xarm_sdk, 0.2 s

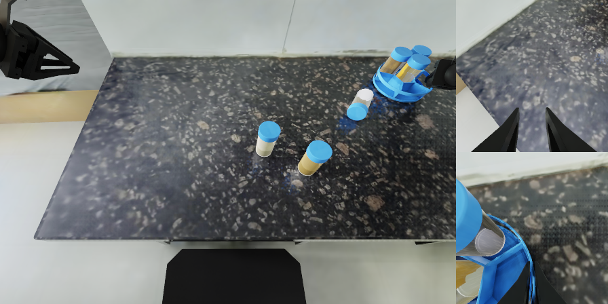R 717 -589 36, 66 -17 -74, -23 -97 2, 5. L 561 332 206, 47 -46 -75, -70 -71 0, 29. Base. Camera 219 25 458, 50 0 -87, 0 -100 0
right.set_servo_cartesian([717.0, -588.9, 35.7, 178.5, -42.5, -12.0])
right.set_gripper_position(42)
left.set_servo_cartesian([561.2, 331.7, 206.0, 179.9, -41.2, -44.5])
left.set_gripper_position(249)
base.move(0.0, 0.0, 0.0)

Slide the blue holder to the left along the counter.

right.set_servo_cartesian([725.3, -570.7, 35.5, 178.6, -42.5, -12.5])
right.set_gripper_position(0)
left.set_servo_cartesian([561.2, 329.9, 206.1, 179.7, -41.5, -44.6])
left.set_gripper_position(253)
